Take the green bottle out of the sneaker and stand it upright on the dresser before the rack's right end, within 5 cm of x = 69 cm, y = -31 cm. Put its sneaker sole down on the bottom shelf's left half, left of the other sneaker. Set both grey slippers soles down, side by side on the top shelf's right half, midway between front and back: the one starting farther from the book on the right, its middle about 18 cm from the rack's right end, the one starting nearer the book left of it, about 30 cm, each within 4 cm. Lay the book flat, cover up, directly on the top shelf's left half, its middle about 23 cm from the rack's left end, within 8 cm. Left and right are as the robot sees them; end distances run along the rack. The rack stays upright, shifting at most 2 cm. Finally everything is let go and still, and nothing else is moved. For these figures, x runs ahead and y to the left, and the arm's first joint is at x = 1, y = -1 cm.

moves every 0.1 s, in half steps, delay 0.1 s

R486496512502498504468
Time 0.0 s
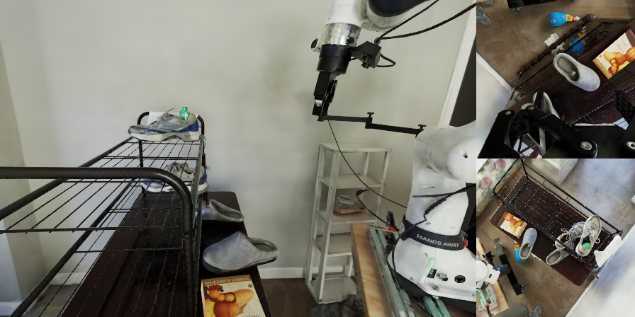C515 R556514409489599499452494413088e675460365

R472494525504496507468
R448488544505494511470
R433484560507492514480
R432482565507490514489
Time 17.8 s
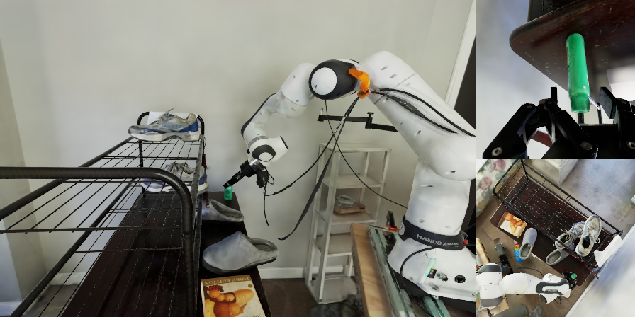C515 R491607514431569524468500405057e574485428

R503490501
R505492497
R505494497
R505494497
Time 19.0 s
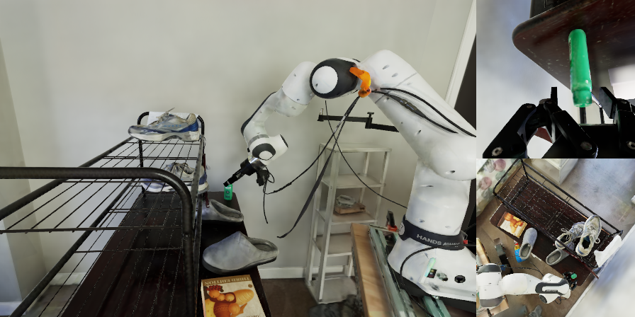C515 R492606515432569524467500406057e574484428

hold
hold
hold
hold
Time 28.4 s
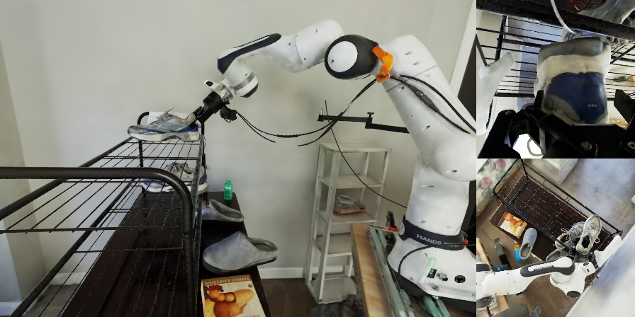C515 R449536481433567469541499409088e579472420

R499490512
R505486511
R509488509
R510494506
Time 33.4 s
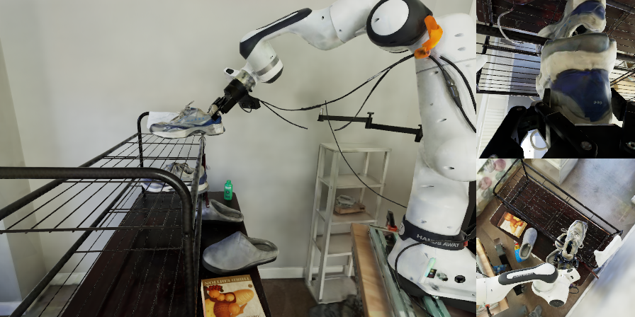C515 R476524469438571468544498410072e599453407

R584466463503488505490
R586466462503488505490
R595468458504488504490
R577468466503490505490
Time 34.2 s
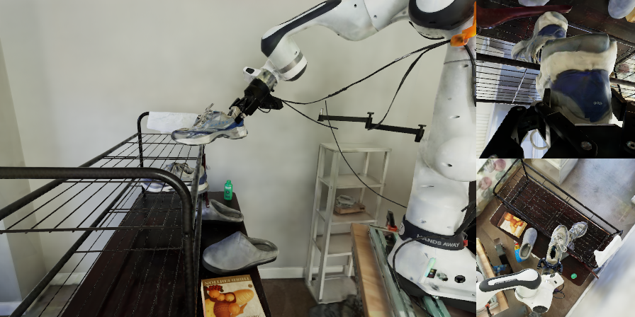C515 R498524458442574465550498413072e616446398

R580462467503490505490
R583462466503488505490
R591464462503488505490
R573464471504490507490
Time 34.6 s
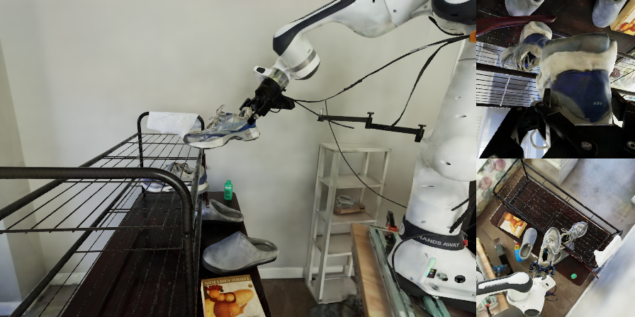C515 R508524452445575463553497415072e625444393

R574472468504490507490
R575480463504488504490
R583488455504486504490
R565482468503488505490
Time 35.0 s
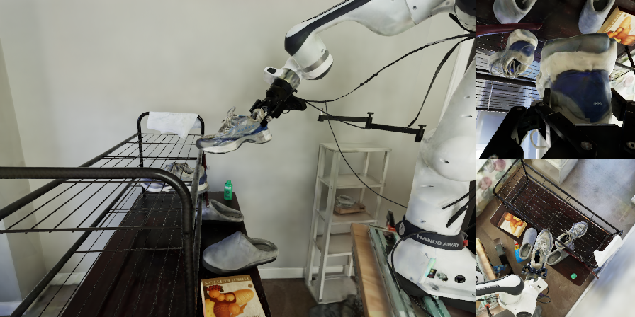C515 R518526446447576462556497417072e633443388

R555496466503492505490
R548510465504494504490
R540516467504494504490
R528532471507496505490
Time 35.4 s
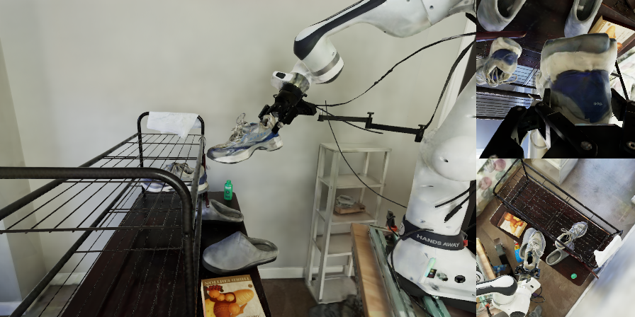C515 R526531439450576459558495419072e638444384

R514542473509498505490
R503538479510500506490
R493544477508500507490
R484544477506500508490
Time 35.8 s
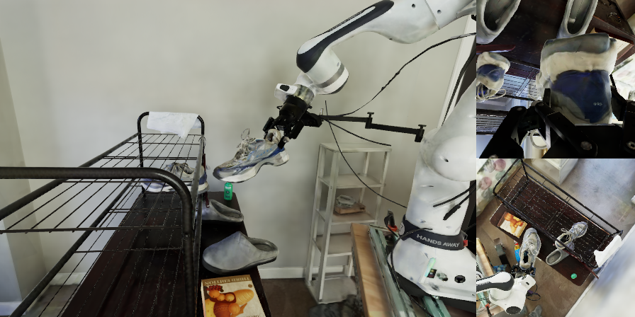C515 R529543433452579461559496419072e640444382

R480538481504500509490
R477538485504500509490
R474534493504500509490
R472530498504500509490
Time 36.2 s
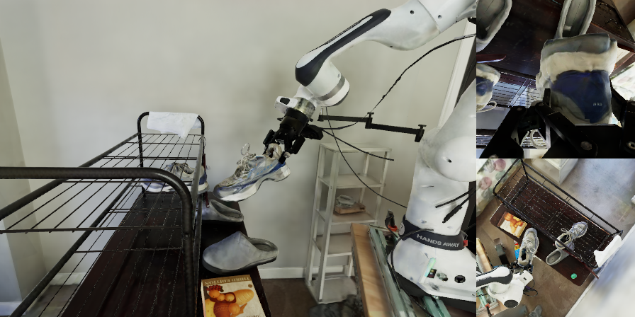C515 R530553427453580463559497419072e639444383

R470522502504498507490
R470510506504498507490
R470502511502500508490
R470496512503500510490
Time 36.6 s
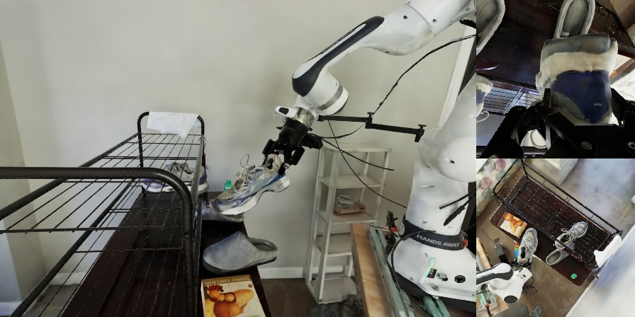C515 R529560425454581463559496419072e636443384

R470494512503500510490
R470492512503500510490
R470492512503500510490
R470492512503500510490
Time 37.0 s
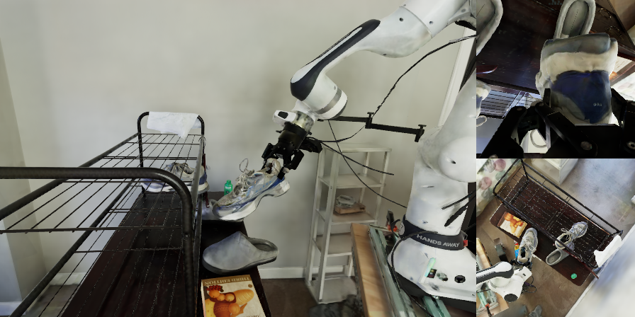C515 R529563424454581464559497419072e635443385

R470490512503500510490
R471486514503500510490
R470480517503500510490
R471476519501500511490
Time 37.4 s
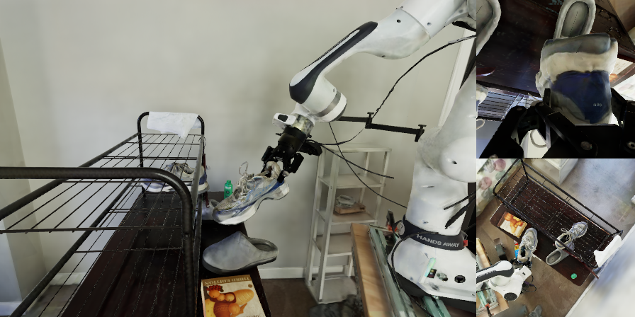C515 R529565423455581464559497419072e634443385

R471474519501500511490
R471474519501500511490
R471474519501500511490
R474476520502500508490
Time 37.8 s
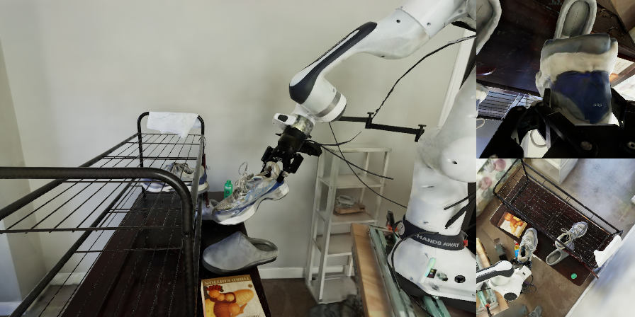C515 R528564423453581464559498419072e634443386

R479480517
R487488513
R495496507
hold
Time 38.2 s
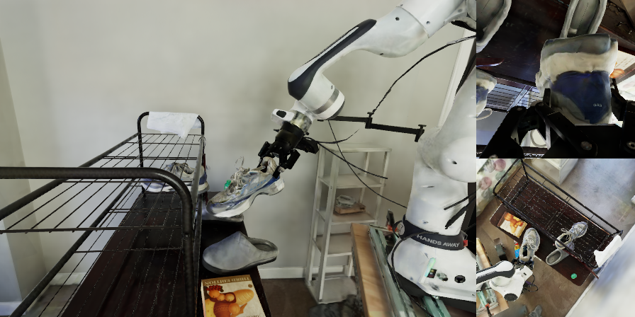C515 R525561426450580465558501419072e633443386

R501504497
R502502495
R502500495
R501498497
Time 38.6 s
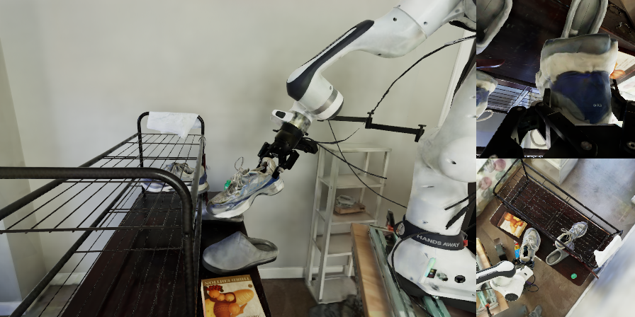C515 R525562425451580465559500419072e632443386

R501496497
hold
hold
hold
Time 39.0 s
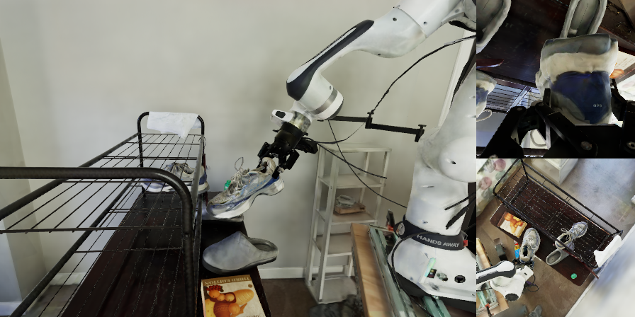C515 R525562425451580464559500419072e632443386

hold
R482504486497502504490
R461508475496504506490
R438516461494506510490
R423526453495508509490
R439528467498506505490
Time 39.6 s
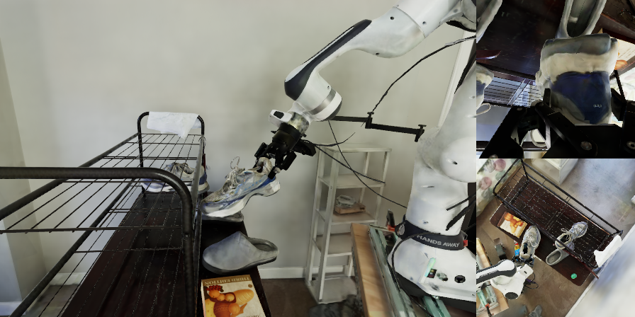C515 R519561420446575462557499418072e630443387

R436532469500508504490
R432532471499508507490
R444526481500508504490
R438530475500508504490
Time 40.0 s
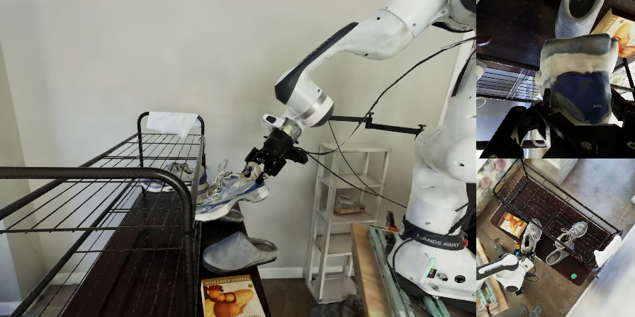C515 R510563414441571462554499416072e623444389

R432530471499510507490
R445526478500508504490
R440530474500508504490
R433532473501510506490
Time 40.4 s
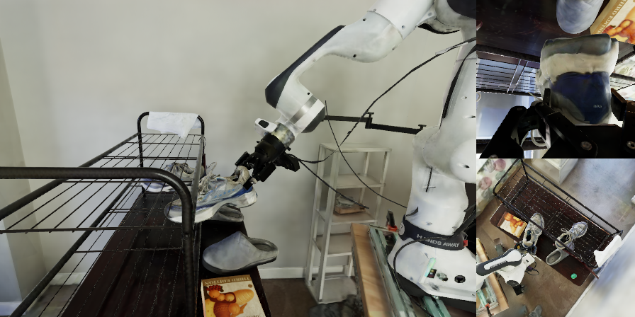C515 R501565409437567461551499414072e617444390

R446528480502508504490
R441532476503508501490
R436532474503510501490
R426530472504512503490
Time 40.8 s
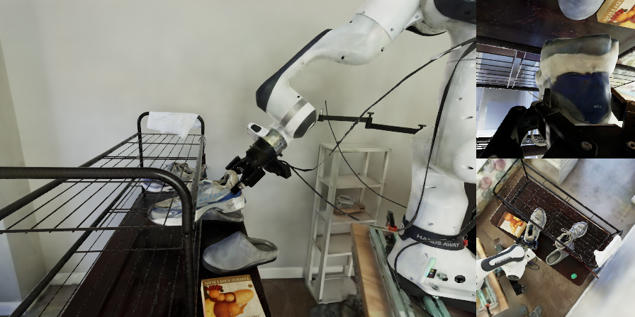C515 R492567404432563462547499412072e610446391

R420532468503512501490
R417532467504512500490
R416534470504514500490
R421532472504514498490
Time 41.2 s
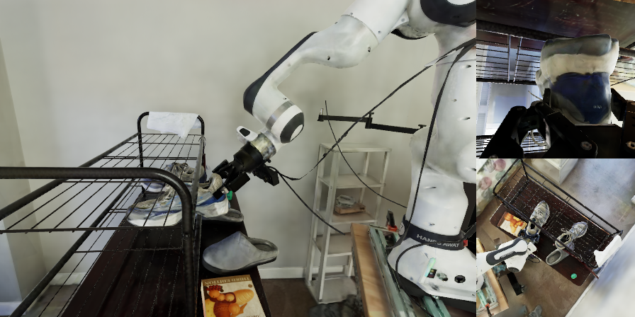C515 R480568398428560466542499409072e601449391

R430532476504512498490
R443532484505510497490
R463528494507508496490
R471528496506506495490
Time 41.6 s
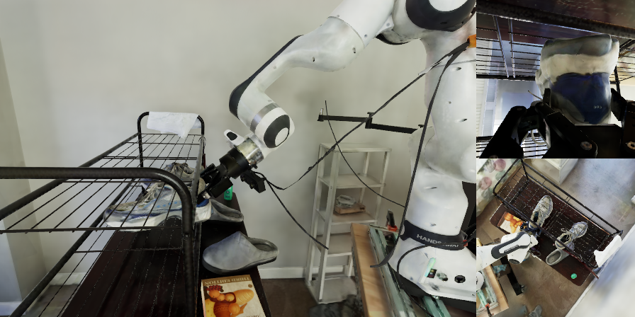C515 R470569394425558468538498407072e594451391

R478526495506506495490
R479524495506506495490
R483524493506506495490
R490524494506504495490
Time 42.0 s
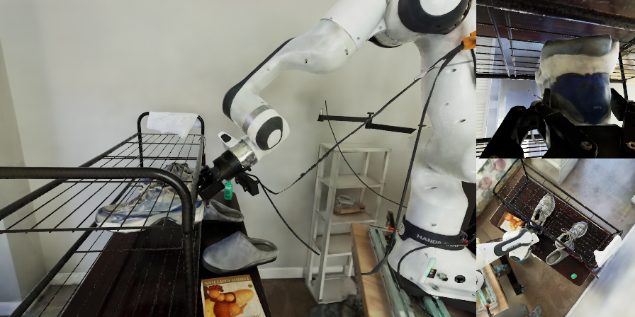C515 R466570393424557470536498407072e591453391

R496528497506502495490
R499532498508502494490
R500536500508502494490
R502536499508502494490
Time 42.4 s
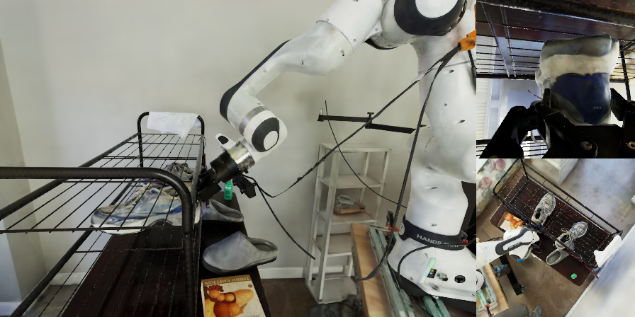C515 R464571393423556470535498406072e589454391

R504532498507500492490
R506526499505500493490
R506522499505500493490
R509518500505500493490
